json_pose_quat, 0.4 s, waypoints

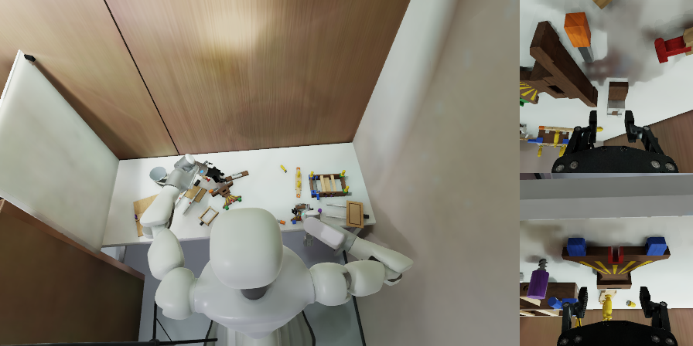R 397 -245 51, 58 0 -82, 1 100 0, 64. L 613 144 61, 15 -56 -82, 96 29 -2, 33. Camera -136 -29 1298, 52 -2 -85, -7 -100 -3
{"right": {"position": [0.397, -0.245, 0.051], "rotation": [0.303, 0.005, 0.953, 0.000], "gripper": 0.064}, "left": {"position": [0.613, 0.144, 0.061], "rotation": [0.236, 0.565, 0.768, -0.188], "gripper": 0.033}}

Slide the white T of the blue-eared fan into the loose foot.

{"right": {"position": [0.398, -0.244, 0.052]}, "left": {"position": [0.617, 0.147, 0.051], "rotation": [0.228, 0.572, 0.769, -0.175], "gripper": 0.032}}
